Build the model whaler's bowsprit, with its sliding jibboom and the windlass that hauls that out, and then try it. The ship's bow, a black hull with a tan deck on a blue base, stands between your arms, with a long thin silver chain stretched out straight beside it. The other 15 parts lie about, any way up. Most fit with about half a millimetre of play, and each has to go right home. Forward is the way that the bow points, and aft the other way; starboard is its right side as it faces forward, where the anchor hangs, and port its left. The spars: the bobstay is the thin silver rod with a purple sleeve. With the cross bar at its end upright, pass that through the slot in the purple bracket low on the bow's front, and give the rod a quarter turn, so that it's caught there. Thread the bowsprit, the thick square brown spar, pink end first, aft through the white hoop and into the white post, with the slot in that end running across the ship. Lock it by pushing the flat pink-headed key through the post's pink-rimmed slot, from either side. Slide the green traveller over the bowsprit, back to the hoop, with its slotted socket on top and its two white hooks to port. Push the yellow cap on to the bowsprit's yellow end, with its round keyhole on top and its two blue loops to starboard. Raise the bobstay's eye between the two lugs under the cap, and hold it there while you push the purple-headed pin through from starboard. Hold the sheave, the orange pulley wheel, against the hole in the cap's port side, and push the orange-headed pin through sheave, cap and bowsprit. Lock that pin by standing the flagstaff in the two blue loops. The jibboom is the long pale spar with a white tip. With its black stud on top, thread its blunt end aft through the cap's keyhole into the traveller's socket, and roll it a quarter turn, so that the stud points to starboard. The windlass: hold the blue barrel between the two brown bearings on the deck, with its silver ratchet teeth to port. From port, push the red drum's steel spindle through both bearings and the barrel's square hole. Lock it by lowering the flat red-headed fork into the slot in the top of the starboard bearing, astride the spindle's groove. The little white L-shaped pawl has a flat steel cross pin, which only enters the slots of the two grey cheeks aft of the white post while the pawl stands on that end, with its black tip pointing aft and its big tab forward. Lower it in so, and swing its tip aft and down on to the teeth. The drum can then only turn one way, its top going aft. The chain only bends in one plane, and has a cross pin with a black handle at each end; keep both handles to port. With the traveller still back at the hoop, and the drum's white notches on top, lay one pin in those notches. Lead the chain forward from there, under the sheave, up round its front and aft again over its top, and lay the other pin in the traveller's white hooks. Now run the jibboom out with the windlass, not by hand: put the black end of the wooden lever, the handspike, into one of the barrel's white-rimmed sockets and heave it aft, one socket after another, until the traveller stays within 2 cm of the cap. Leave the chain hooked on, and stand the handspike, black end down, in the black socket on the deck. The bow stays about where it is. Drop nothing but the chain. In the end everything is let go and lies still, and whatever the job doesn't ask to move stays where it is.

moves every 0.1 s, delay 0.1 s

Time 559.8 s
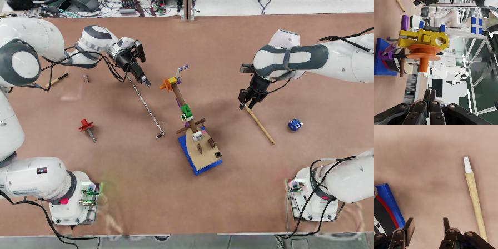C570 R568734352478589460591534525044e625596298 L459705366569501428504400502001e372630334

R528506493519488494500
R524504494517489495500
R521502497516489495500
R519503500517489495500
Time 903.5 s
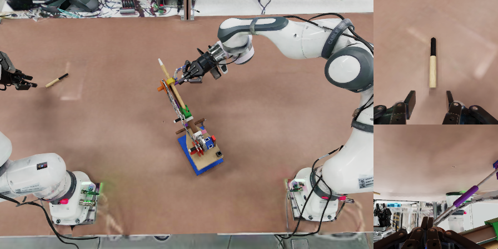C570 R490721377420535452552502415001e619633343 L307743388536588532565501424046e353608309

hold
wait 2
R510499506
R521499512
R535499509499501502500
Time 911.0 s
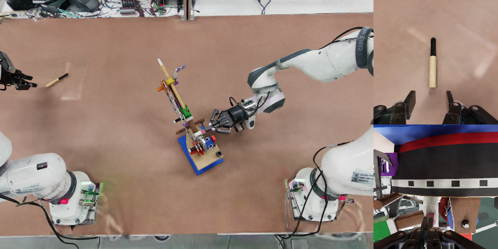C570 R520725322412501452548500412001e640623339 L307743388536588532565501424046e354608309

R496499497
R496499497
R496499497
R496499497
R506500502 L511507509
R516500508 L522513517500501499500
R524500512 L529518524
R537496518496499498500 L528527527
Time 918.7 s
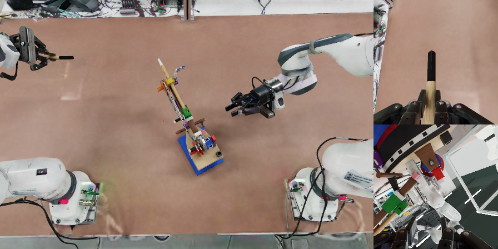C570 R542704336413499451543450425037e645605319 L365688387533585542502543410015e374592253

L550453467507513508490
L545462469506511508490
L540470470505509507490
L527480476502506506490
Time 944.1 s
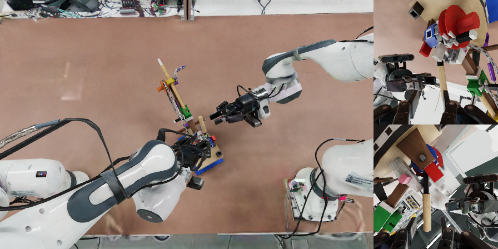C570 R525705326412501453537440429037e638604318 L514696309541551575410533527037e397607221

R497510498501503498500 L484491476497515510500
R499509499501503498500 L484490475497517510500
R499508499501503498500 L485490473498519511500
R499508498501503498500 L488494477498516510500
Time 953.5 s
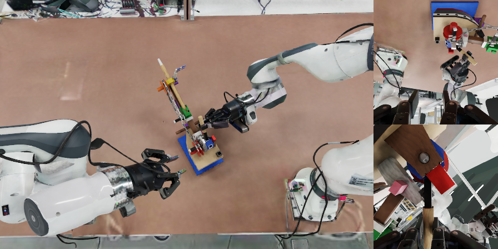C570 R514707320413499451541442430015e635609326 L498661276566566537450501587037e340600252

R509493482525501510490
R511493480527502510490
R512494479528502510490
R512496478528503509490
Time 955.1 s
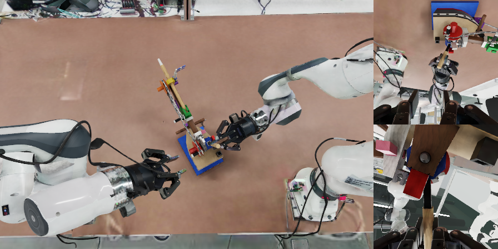C570 R525705299414497449545542422015e633600311 L498660276566565537450501587037e340600252

R509516485527504510490
R508518486527504510490
R508520487527504510490
R506522489527504511490
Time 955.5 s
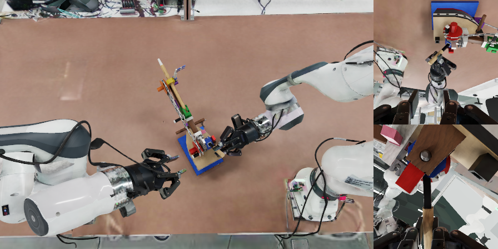C570 R528708294414497448538566434015e633600311 L498660276566565537450501587037e340600252

R505523490526504511490
R504523492526504512490e500511520
R504524493525504512490
R503525494525504512490
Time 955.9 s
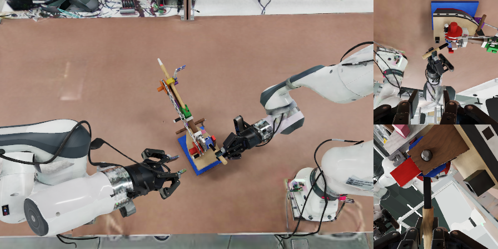C570 R531712290414499448528584453015e633602314 L498660276566565537450501587037e340600252

R502525495526504513490
R501523497522503511490
R501520499519503509490
R500516501514502506490
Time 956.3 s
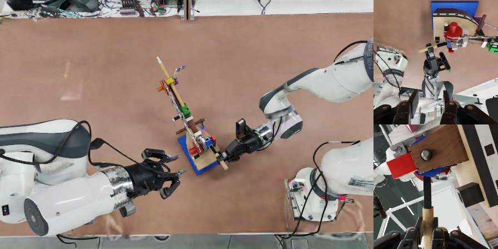C570 R532718288413498450514595472015e633607322 L498660276566565537450501587037e340600252

R499513503511502504490
R500509500508501501490
R501506497506501500490
R502505496505501499490
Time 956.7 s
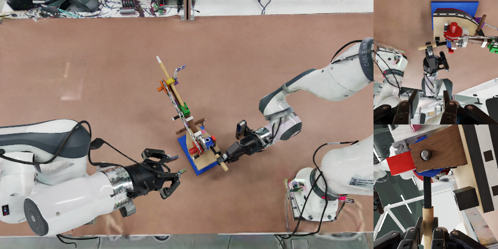C570 R532719287413497451510597476015e634609325 L498660276566565537450501587037e340600252

R504504493505501499490
R505503491505501499490
R506502488504501499490
R506502488504501499490
R506502488504501499490
R506502491505501498490
R505503493505501498490
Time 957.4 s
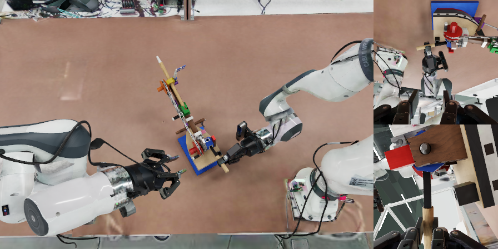C570 R533719286413497450510597476015e634609325 L498660276566565537450501587037e340600252

R505503493504501498490
R505503493504501498490
R505503493505501498490
R504503494504502498490
R503503499504502498490
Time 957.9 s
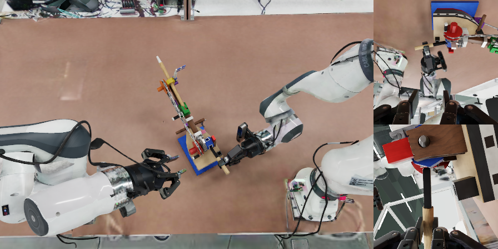C570 R534719284414497450510597477015e634609324 L498660276566565537450501587037e340600252

R502502504503502498490
R500501506
R499500506
R498499503
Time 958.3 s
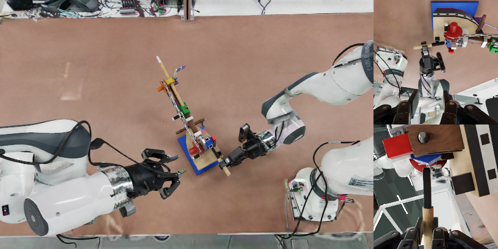C570 R535720284413501451512598481015e633606321 L498660276566565537450501587037e340600252

R498499501
R498499500
R498499500
R498499500
R498499500
R498499500
R498499500
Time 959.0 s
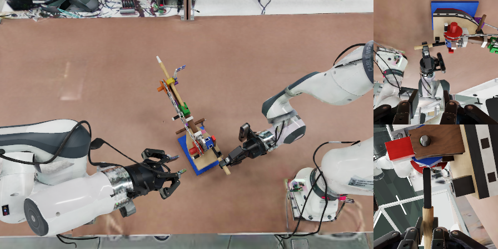C570 R535720284413501451512598481015e633606320 L498660276566565537450501587037e340600252

R498499500
R498499500
R498499500
R499496498496499500490
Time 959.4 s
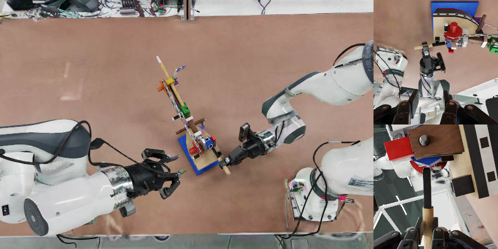C570 R535720284413501451512597481015e633606320 L498660276566565537450501587037e340600252

R500493497494498499490
R499485500488498496490
R498479504483498493490
R498476508480498490490
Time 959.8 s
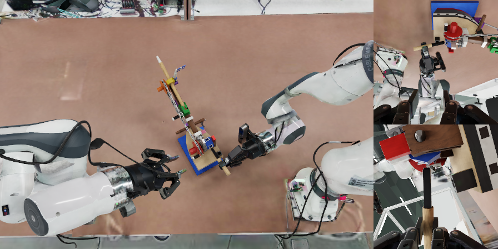C570 R534718283413498451514595471015e633606320 L498660276566565537450501587037e340600252

R499476512480498487490
R498478515481498486490
R498480515482498485490
R498482515482498484490e474471431
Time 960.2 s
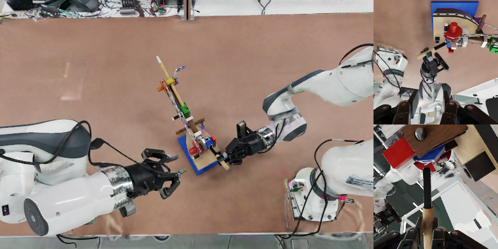C570 R531709287413493452524580445015e633601312 L498660276566565537450501587037e340600252

R497483515482497484490
R497485516482497484490
R495486518482498484490
R493487521481498485490
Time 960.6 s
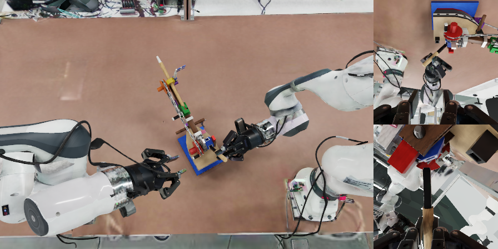C570 R529704291413495452534563430015e630596302 L498660276566565537450501587037e340600252

R492487522481498485490
R490488524481499486490e490495477
R490488525480499486490
R489489525480499487490
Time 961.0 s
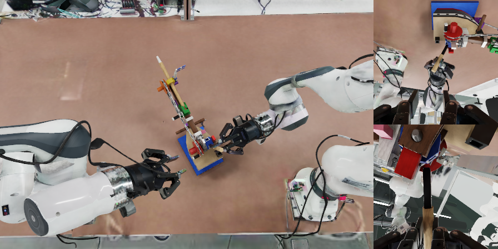C570 R526700297412496452543539419015e627595296 L498660276566565537450501587037e340600252

R489491525480499486490
R488495525480498486490
R488498526480498486490e505504515
R488500526479497487490
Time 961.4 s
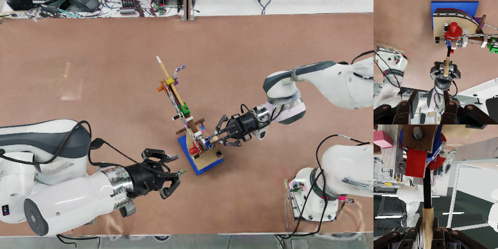C570 R523697304412497454546513412015e628595296 L498660276566565537450501587037e340600252

R488501526478497487490
R487504526477498488490
R486505526477498489490
R490505519484498492490
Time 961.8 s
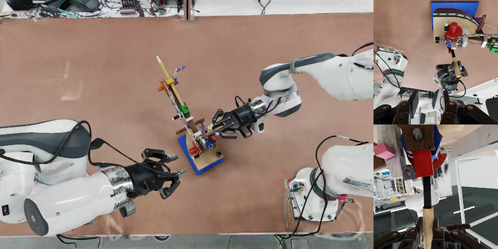C570 R519697311411499454546485412015e630596302 L498660276566565537450501587037e340600252

R490507517486498493490
R491508515487497493490
R492509514488497492490
R493507512491497494490
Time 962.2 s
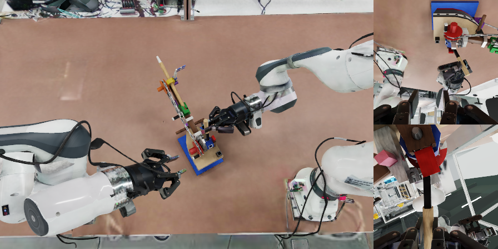C570 R516698315411498454544467416015e632599310 L498660276566565537450501587037e340600252

R494508510493497495490
R495509509494497495490
R495511509494497494490
R496510508495497495490
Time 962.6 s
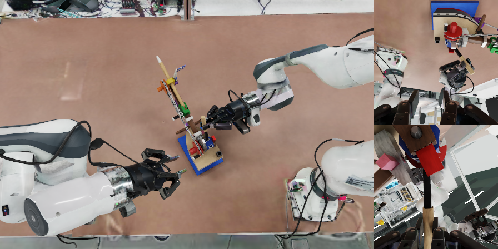C570 R515699318411498454542457420015e633602314 L498660276566565537450501587037e340600252

R497509506496497496490
R498509505498497497490
R498510504498497497490
R498510504499497497490
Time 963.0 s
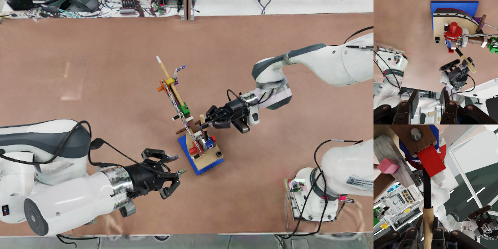C570 R514700319411498454541451423015e634603317 L498660276566565537450501587037e340600252

R498508503500497497490
R499507503501497497490
R499506502501497498490
R500506502502497498490
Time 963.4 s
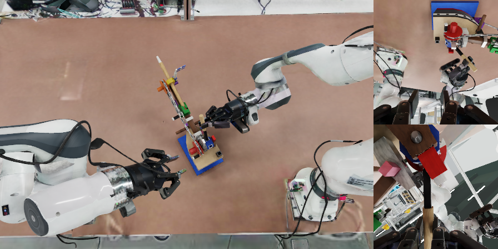C570 R514701319411497454540449424015e634604318 L498660276566565537450501587037e340600252

R500506502502497498490
R499505503
R499503502
hold
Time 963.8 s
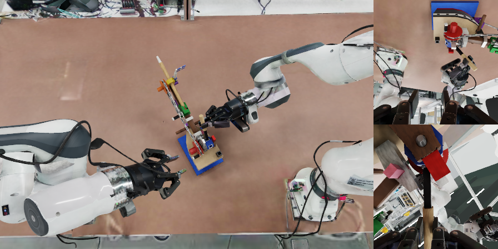C570 R514702320412500452541450424015e634605319 L498660276566565537450501587037e340600252

hold
hold
hold
hold
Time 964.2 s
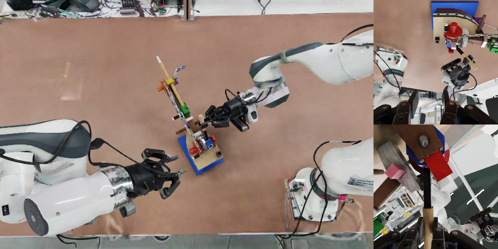C570 R514703320412500452542450424015e633605319 L498660276566565537450501587037e340600252

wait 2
R500499499
R501501498
R501502498
R502504497
R502505496
R502507495
R503507495
R503508494
R503508494
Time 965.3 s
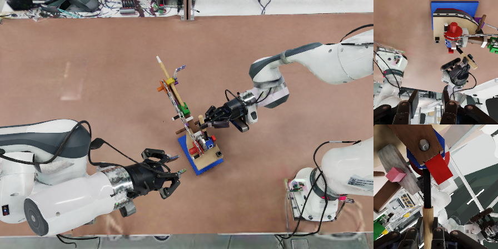C570 R514704320412500452541449425015e634606320 L498661276566565537450501587037e340600252

R503508493
R504509493
R504507494
R504506495
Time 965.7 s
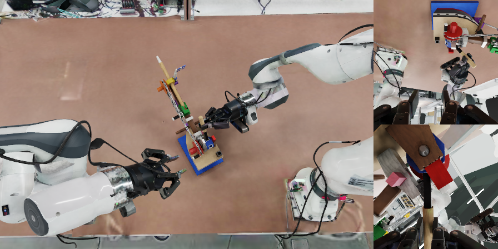C570 R514705319412500452541448425015e634606322 L498661276566565537450501587037e340600252

R503505495
R503504495
R503504495
R503504495
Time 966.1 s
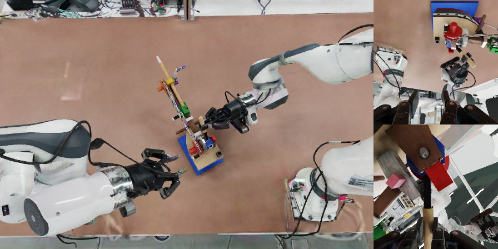C570 R514705319412499452542448425015e634607322 L498661276566565537450501587037e340600252

R503503496
R502502497
hold
hold
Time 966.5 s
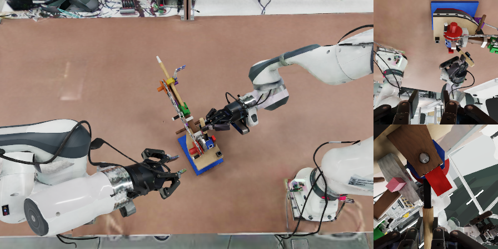C570 R515706318412500452542450424015e634607322 L498661276566565537450501587037e340600252

hold
R503498494507501504490
R506496488514501507490
R509495484519501510490
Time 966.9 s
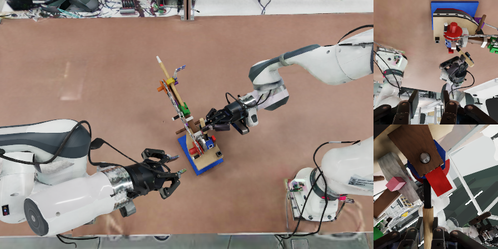C570 R515705317413498451544456422015e634607322 L498661276566565537450501587037e340600252

R511495482522501510490
R512496480524501509490
R513498479525501508490
R513500479526501508490
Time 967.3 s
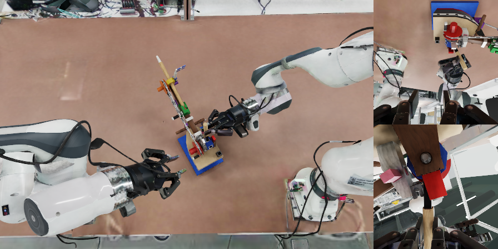C570 R517703313413494452548476416015e634605320 L498661276566565537450501587037e340600252

R513501479526501508490
R513503479526501508490
R513505480526501507490
R513506480526501507490
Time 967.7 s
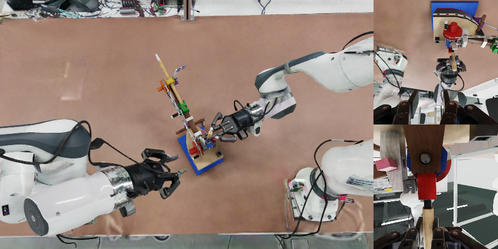C570 R520703307413494451549504413015e634603316 L498661276566565537450501587037e340600252

R513508481526501507490
R512510482525501507490
R512511483525501508490
R512512484525502508490
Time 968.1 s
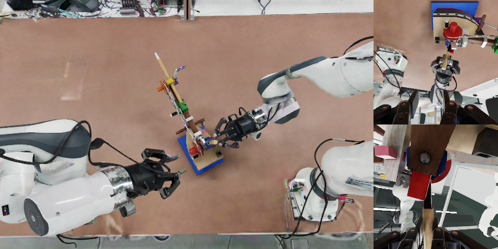C570 R523704301413494450546531417015e633601312 L498661276566565537450501587037e340600252

R511513485524502508490e493493485
R511515486524502508490
R510516487524501508490
R510517488524501508490
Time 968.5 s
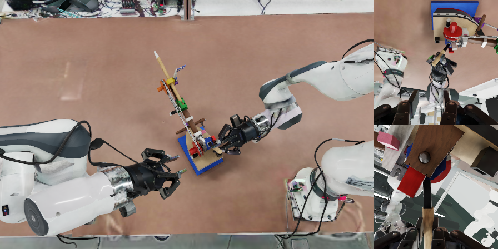C570 R527706296413495450539556427015e632601312 L498661276566565537450501587037e340600252

R509517489523501508490
R508518491523502509490
R507519492522502510490
R506519493521502511490
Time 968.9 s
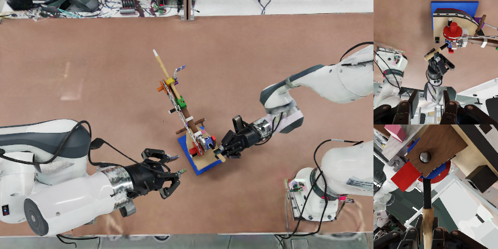C570 R530712291414498449530579447015e632602314 L498661276566565537450501587037e340600252

R505520494521502511490
R504520495521501511490
R503521496521501512490
R502518498517500510490
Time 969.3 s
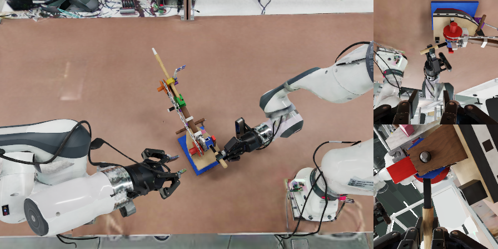C570 R531716289413499450520591464015e632604318 L498661276566565537450501587037e340600252

R501515500514500508490
R500511502509499505490
R500508502507498503490
R501505500504498501490
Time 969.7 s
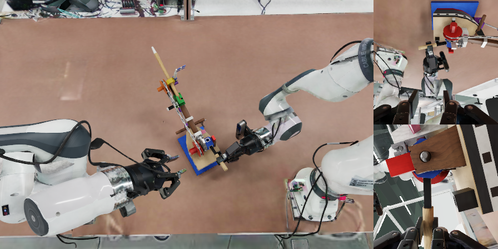C570 R532720288413498451511597477015e633608324 L498661276566565537450501587037e340600252

R502502497
R503501496
R504499493500498499490
R506498491
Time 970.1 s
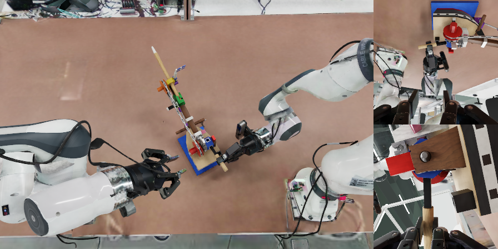C570 R532721287413498451510597480015e633609325 L498660276566565537450501587037e340600252

R507497488499498499490
R507497488
R507497489
R506497491
R505497494
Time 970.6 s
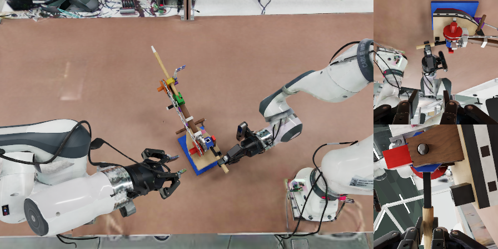C570 R533721285413498451510597479015e633609325 L498660276566565537450501587037e340600252

R504497495
R503496497
R502496499
R501496501
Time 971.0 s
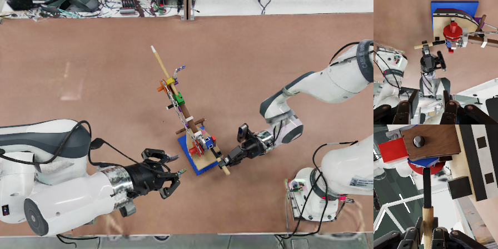C570 R534721284413498450510597478015e633609325 L498660276566565537450501587037e340600252

R501496502
R501496502
R501497502
R502498501
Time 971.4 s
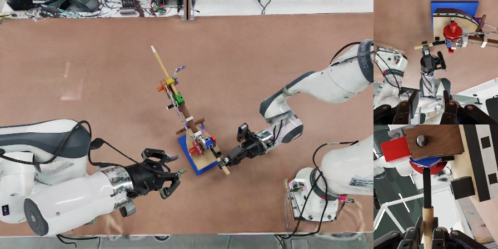C570 R534720284414498450510597479015e633608324 L498660276566565537450501587037e340600252

hold
hold
hold
R499498500
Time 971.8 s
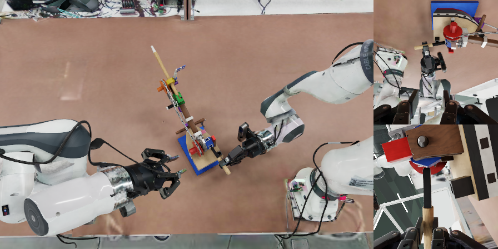C570 R535720284414500449512597480015e633607322 L498660276566565537450501587037e340600252

hold
hold
hold
hold
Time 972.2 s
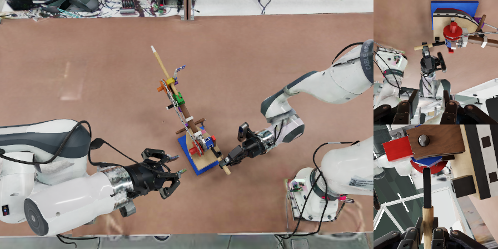C570 R534720284414499449511597479015e633607322 L498660276566565537450501587037e340600252

hold
R500497499497501499490
R501493497494501498490
R500486500488501494490
R498481504483501490490
R497478509481501488490
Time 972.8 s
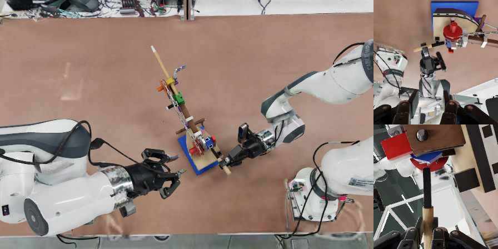C570 R534717283414496450514594470015e633606320 L498660276566565537450501587037e340600252

R496478511481501486490
R496480513481501485490
R495481513480501485490
R494483515480501485490
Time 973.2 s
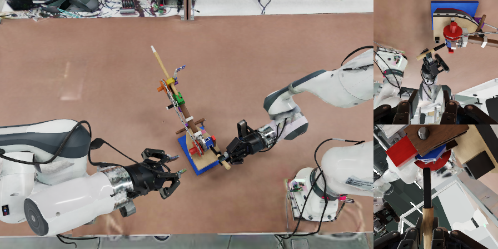C570 R532709286413495450525582449015e632600310 L498660276566565537450501587037e340600252

R492483517480501486490
R491484520480501486490
R489483522479501487490
R486483525479502488490
